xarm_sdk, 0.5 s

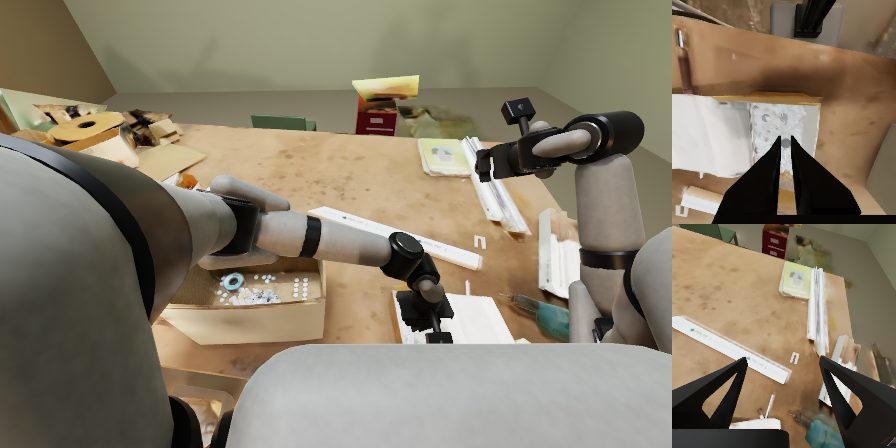R 553 -309 345, 75 -13 -65, 2 -98 21, 89. L 294 -124 87, -14 -1 -99, -4 100 0, 11. Base. Camera 62 58 659, 70 0 -72, 0 -100 0
right.set_servo_cartesian([552.8, -309.4, 344.7, 162.2, -47.0, 14.2])
right.set_gripper_position(842)
left.set_servo_cartesian([294.1, -124.5, 86.7, -179.8, -8.0, -177.8])
left.set_gripper_position(108)
base.move(0.0, 0.0, 0.0)

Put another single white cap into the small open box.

right.set_servo_cartesian([552.8, -309.4, 344.5, 162.3, -47.1, 14.2])
left.set_servo_cartesian([293.5, -125.8, 71.7, -179.9, -8.1, -177.5])
left.set_gripper_position(53)
base.move(-0.3, 0.2, 0.0)
